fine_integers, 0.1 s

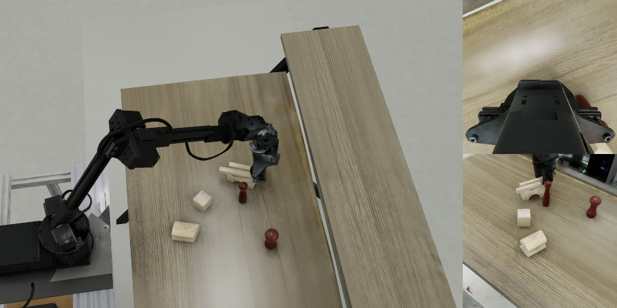R 404 103 44, 7 -2 -100, -38 -93 0, 26. Camera 241 -554 1196, 8 52 -85, 99 -15 0
40401,10316,4441,30702,-5985,1092,2562

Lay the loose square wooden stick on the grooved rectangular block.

41183,10048,5513,30725,-5978,1168,2510
